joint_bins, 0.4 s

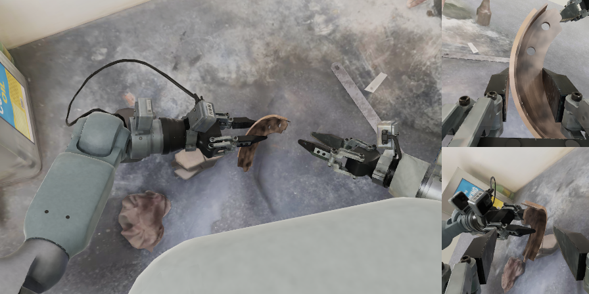R joints -97 59 34 96 53 -19 -45, 317 -175 229, 62 73 -28, 33 -57 -75, 58. L joints 44 -73 12 -53 -24 -9 67, 366 -99 165, -8 -97 -22, -95 0 32, 31. Camera 86 32 1212, 24 -5 -97, -20 -98 0

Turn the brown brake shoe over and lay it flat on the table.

156 127 112 87 143 117 85 145 138 118 117 149 81 114 144 0
